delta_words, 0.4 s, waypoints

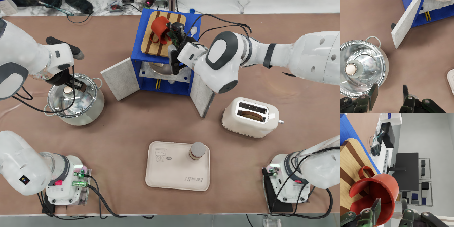R -3 630 587, -52 18 83, -9 -98 15, 36. L -342 664 351, 7 98 16, 92 0 -40, 40. Camera 1036, 0 94 35, 100 0 0

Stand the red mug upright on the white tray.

R left 16 down 6 away 18 tipaway 1 ccw 1 close 1 L right 1 away 1 tipaway 0 close 1
